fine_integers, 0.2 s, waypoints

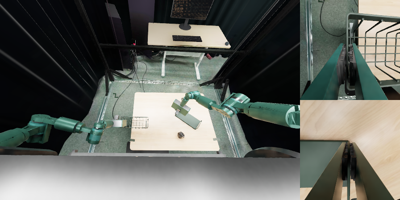R 435 -279 47, -7 5 -100, 61 79 0, 4. L 296 223 184, 34 -9 -94, -1 -100 9, 6. Base. Camera 60 1 987, 48 -2 -88, 1 -100 2
43513,-27947,4714,-9903,-28993,-348,441,29603,22304,18378,30054,106,5198,620,0,0,0

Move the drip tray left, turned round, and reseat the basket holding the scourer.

43408,-27839,5088,-9900,-28970,-344,0,29599,22294,18363,30055,106,5205,0,-10,-7,-6
